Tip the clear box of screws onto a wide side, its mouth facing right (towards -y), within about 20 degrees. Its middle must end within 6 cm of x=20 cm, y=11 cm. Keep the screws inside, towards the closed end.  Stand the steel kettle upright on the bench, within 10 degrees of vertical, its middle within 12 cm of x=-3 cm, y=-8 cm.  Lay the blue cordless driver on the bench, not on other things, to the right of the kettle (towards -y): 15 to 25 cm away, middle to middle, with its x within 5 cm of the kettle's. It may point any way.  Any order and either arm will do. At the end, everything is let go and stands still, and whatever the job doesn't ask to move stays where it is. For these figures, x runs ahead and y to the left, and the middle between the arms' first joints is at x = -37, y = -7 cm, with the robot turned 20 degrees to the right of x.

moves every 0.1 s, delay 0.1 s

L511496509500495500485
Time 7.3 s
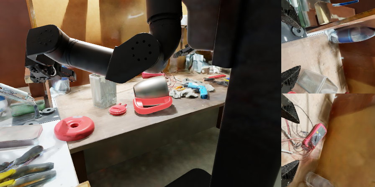C522 R558559568438559552565502576095e620518454 L414559436484560579598502518095e508517362

L521491518501491500485
L530488525502490500487e535500500
L519492516501493500494e518496490
L523494515500495500485
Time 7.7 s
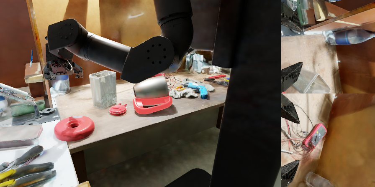C522 R558559568438559552565502576095e620518454 L420556442474559577595502531080e517517363

L524492518500491500486
L531488526502490500488
L522493516501495500495e507492482
L523496515501495499484e508493487
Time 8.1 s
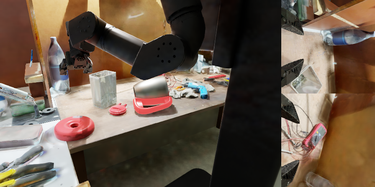C522 R558559568438559552565502576095e620518454 L427553449464558573591503542067e523515361

L524495517500490500485
L533493526502490499488
L523496518502495499495e502496491
L522498516501495500493
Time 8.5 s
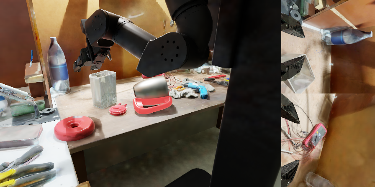C522 R558559568438559552565502576095e620518454 L437550456455557569584502554052e528513358

L524498518500491501494
L534497527502490499495
L523499517501495499500e496500497
L522501517501495499494
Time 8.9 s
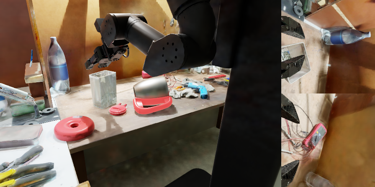C522 R558559568438559552565502576095e620518454 L445549463446556563576502564047e530513358

L523501519500490500495
L531502526502490499500e500504510
L522501520502495499500e494503504
L518502515501496500494
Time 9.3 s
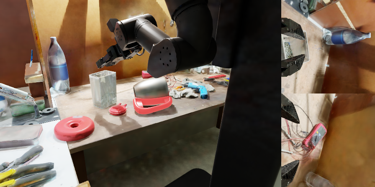C522 R558559568438559552565502576095e620518454 L454550470438555556567501574042e531514360

L514500513501495501494
L518502515501496499495e497504508
L513501512501496499500e492504506
L509500510501497500500
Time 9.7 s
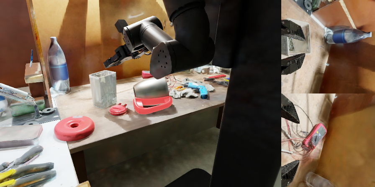C522 R558559568438559552565502576095e620518454 L459550474434555551562500579036e530515363

L508501508
L507501506500498500500e489503502
L505500504e484504501
L504499506500499501500
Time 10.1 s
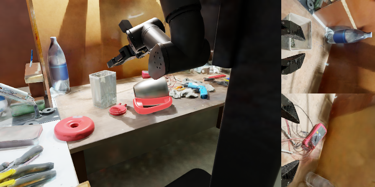C522 R558559568438559552565502576095e620518454 L462551477432555549559500581036e528516364

L505500505
L506501505501498500500e487503503
L503500503e480503499
L500500503
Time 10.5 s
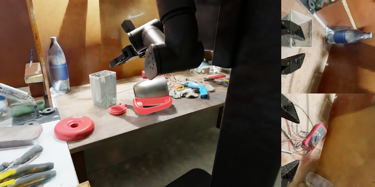C522 R558559568438559552565502576095e620518454 L464551478431554548556500583036e524517365

hold
hold
hold
L495509504
L490517508
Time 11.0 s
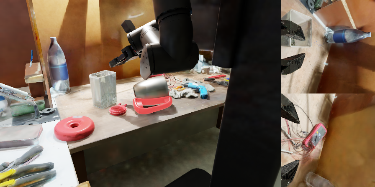C522 R558559568438559552565502576095e620518454 L464551479431554548557500582036e522517364

L485521508e477504507
L485521508e472504507
L489512505
L493510506
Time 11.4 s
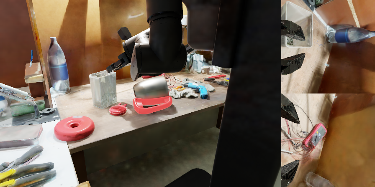C522 R558559568438559552565502576095e620518454 L459559482431554548556500583036e514518367

L492511506499500500500e480501506
L491513505e476501505
L493506505
L498503503500501500464
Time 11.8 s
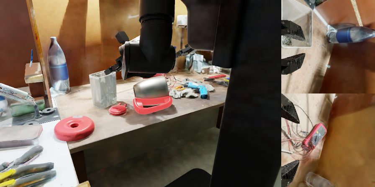C522 R558559568438559552565502576095e620518454 L456563484431554547556500583036e508519368

L500500501500500500464
L500500500500500500474
L500500500500500500493
hold
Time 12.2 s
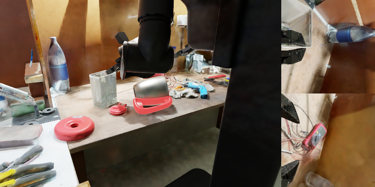C522 R558559568438559552565502576095e620518454 L456563484431555547557500582004e507519369

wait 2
L500490500
L500480500
L498481501e488499499
L496490501e488499499
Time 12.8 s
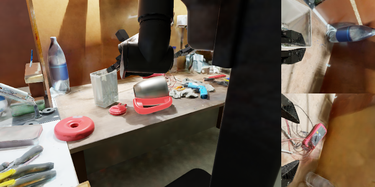C522 R558559568438559552565502576095e620518454 L457560484432556547557500582004e507519369

L497496501
L499497501
L498497501
L498497501
L498497500
L498497500
L498497500
L498497500
L498497500
L499497500
L499498500
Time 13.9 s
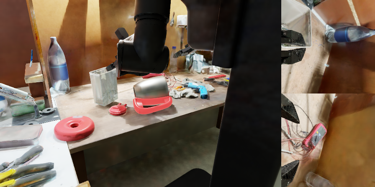C522 R558559568438559552565502576095e620518454 L456559484431555548557500582004e504518368

hold
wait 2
L493500499497506496496
L486501498494513492496
L476496497493515493496
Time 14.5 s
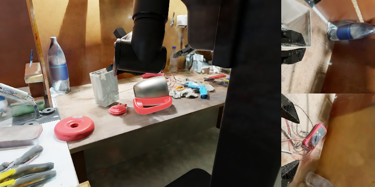C522 R558559568438559552565502576095e620518454 L456560484438560550563500578004e501518368

L475495498493515494496
L478496500492515494496
L478498501491515494496
L479499502491515495496
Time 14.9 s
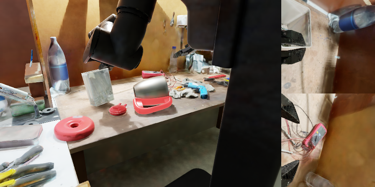C522 R558559568438559552565502576095e620518454 L450561483458573555579499561004e485513368

L479500502491514495496
L483501503490515495496
L484502503489515496496
L487503504489515496496
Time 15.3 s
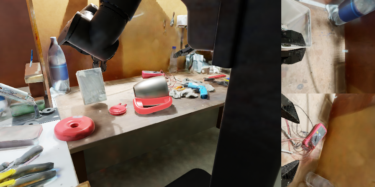C522 R558559568438559552565502576095e620518454 L444562483477583551591500542004e469507376

L489504504489515496496
L490504503488516498496e461464527
L491505502488516499496e464461527
L492506500488516499496
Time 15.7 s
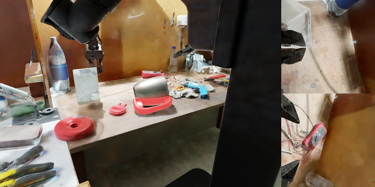C522 R558559568438559552565502576095e620518454 L442564484491590542597499523004e456497385

L493507499487516500496
L496507498487516501496
L497508498488516502496
L499510496488516502496e491471531
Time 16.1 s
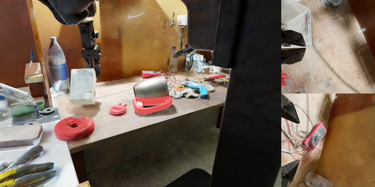C522 R558559568438559552565502576095e620518454 L441568484501597525600499497004e448484399

L499511495487516502496e494472532
L497511492487516504496
L498511492488516505496
L501513489488515505496
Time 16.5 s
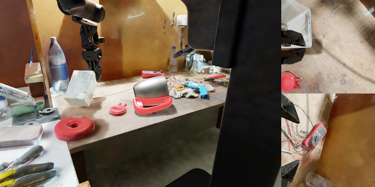C522 R558559568438559552565502576095e620518454 L441573482503600507597499474004e446475410

L500514488488515505496
L500515486488516506496
L500516484488516507496
L500516482489516507496
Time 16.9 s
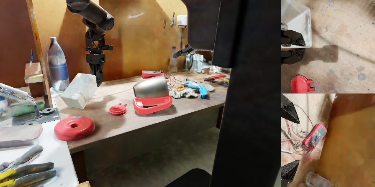C522 R558559568438559552565502576095e620518454 L443579477496600491588499453004e449472419

L499516480489516508496
L498516479489516509496
L500517479490515508496
L499511485494509505496
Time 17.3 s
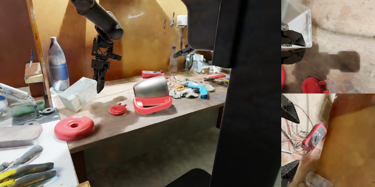C522 R558559568438559552565502576095e620518454 L443585471484597481577500436004e452472425

L499512490493504506496
L500514495492502508496
L502515496492502508496
L500511496494501506496
